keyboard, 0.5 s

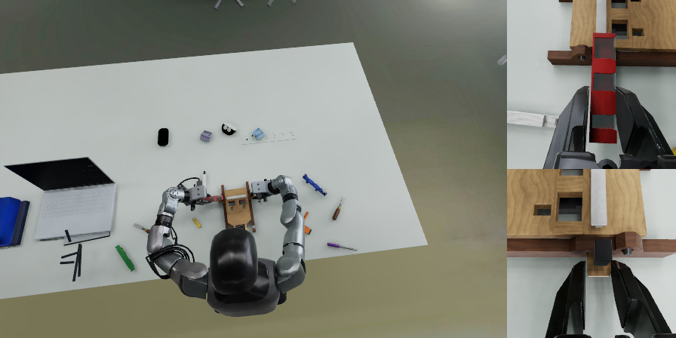R 0 1063 305, -69 71 -11, -15 0 99, 20. L -192 1016 275, 70 71 11, 14 1 -99, 21. Camera 1083, 0 93 38, 100 0 0

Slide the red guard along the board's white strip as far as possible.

R> x20 L> d3 f5 w1 l1 x21
